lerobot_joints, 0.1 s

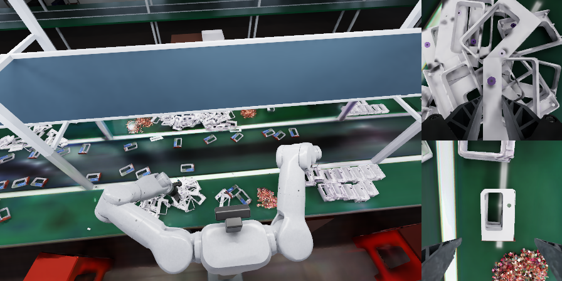R joints 27 -78 -127 -79 -100 40 -29, 395 -464 152, 0 0 -100, -100 -5 0, 82. L joints -23 -36 67 -100 -71 22 -19, 375 267 66, 13 -23 -97, -86 -50 0, 20. Camera -124 74 1224, 62 -4 -78, -9 -100 -2
{"right_j1.pos": 26.7, "right_j2.pos": -77.5, "right_j3.pos": -127.2, "right_j4.pos": -79.2, "right_j5.pos": -100.4, "right_j6.pos": 39.9, "right_j7.pos": -28.9, "right_grip.pos": 99, "left_j1.pos": -22.6, "left_j2.pos": -36.0, "left_j3.pos": 66.6, "left_j4.pos": -99.7, "left_j5.pos": -71.2, "left_j6.pos": 21.9, "left_j7.pos": -18.9, "left_grip.pos": 25}

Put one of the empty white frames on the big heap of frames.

{"right_j1.pos": 26.7, "right_j2.pos": -77.5, "right_j3.pos": -127.2, "right_j4.pos": -79.2, "right_j5.pos": -100.4, "right_j6.pos": 39.9, "right_j7.pos": -28.9, "right_grip.pos": 100, "left_j1.pos": -21.8, "left_j2.pos": -36.3, "left_j3.pos": 66.3, "left_j4.pos": -99.3, "left_j5.pos": -71.3, "left_j6.pos": 21.5, "left_j7.pos": -18.5, "left_grip.pos": 0}
